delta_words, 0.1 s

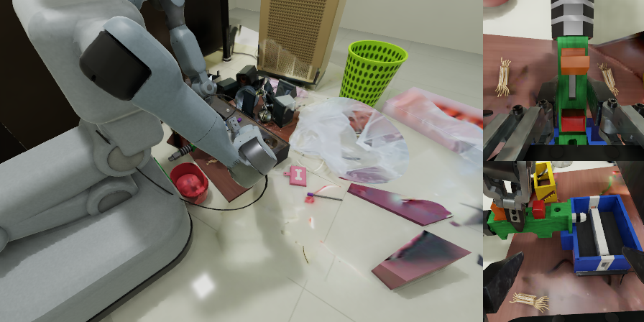R -131 800 881, -54 60 59, 73 0 68, 101. L -230 821 884, -19 97 -16, -67 -1 74, 26. Camera 893, 0 74 68, 100 0 0

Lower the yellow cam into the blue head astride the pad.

R right 0 open 1 L down 3 tipaway 0 close 26
